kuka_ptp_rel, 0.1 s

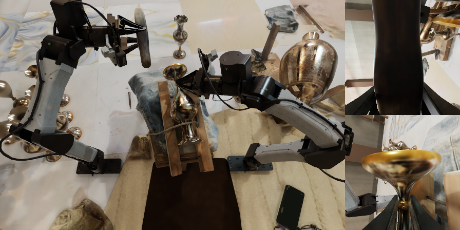R joints 56 68 80 -33 -10 67, 180 -25 398, 36 86 -35, 17 -43 -89, 15. L joints -20 84 111 -41 60 99, 272 96 509, 16 -98 -13, -8 11 -99, 43. Camera -197 7 886, 47 0 -88, -2 -100 -1

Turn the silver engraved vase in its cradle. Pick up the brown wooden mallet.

R: GRIP(0.0)
L: PTP_REL {A1 -0.04, A2 0.04, A3 0.18, A4 -0.17, A5 -0.10, A6 0.15}
L: GRIP(0.0)
